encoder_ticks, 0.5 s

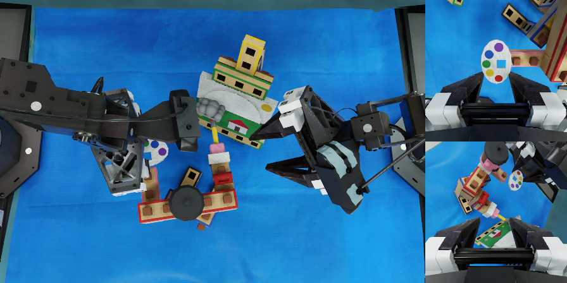R joints 9 -21 36 -5 24 -35, -50 -74 226, -8 77 -63, 71 49 51, 52. L joints -6 -4 17 0 76 -17, -38 139 166, 1 -5 -100, -98 -18 0, 44. Camera -163 15 770, 23 -1 -97, 0 -100 1
2146,1812,2458,1989,2316,1650,52,1975,1998,2238,2051,2908,1856,44

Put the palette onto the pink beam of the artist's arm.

2146,1812,2458,1989,2316,1650,52,1925,1994,2225,2067,2897,1799,0
